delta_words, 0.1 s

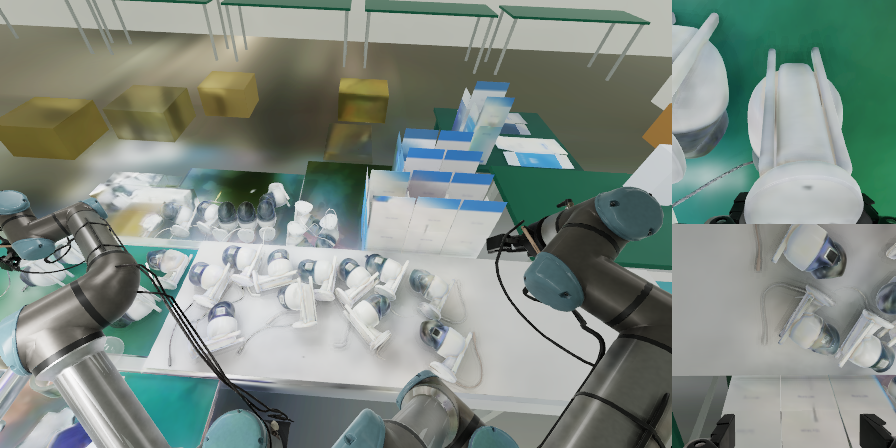R 418 555 456, 1 87 49, -100 -1 6, 87. L -1012 847 625, -49 87 3, -4 0 -100, 72. Camera 1098, 2 72 69, 100 -3 0

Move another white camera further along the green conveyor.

R open 1 L left 11 down 1 near 2 cw 2 tipleft 1 close 40
